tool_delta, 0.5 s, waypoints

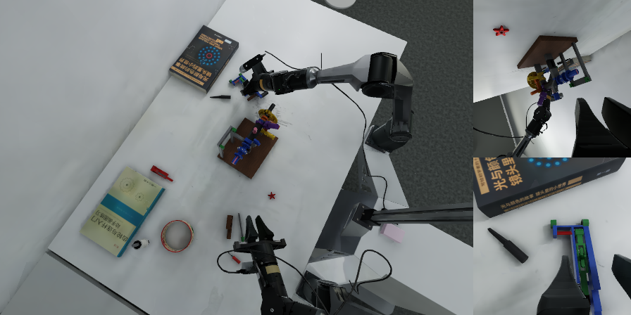R 48 822 521, -38 78 50, 80 0 60, 50. L 47 698 0, -20 47 86, -93 -36 -2, 22. Camera 876, 0 97 26, 100 0 0

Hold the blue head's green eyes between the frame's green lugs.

R508499545499517500501 L500500500500500500500
